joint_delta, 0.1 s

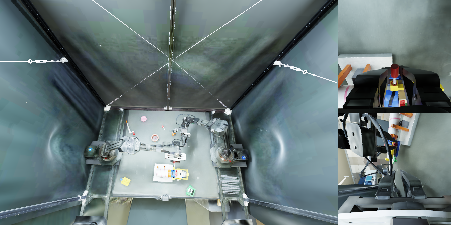R joints -41 29 17 55 98 -66, 62 -139 115, -95 12 -29, 31 15 -94, 12. L joints -2 39 -30 -10 79 -88, -67 -59 99, -17 -1 -99, -6 -100 2, 13. Camera -196 16 1252, 43 -2 -90, 1 -100 3

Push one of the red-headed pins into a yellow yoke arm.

R500500500500500500499 L499503506500497499487
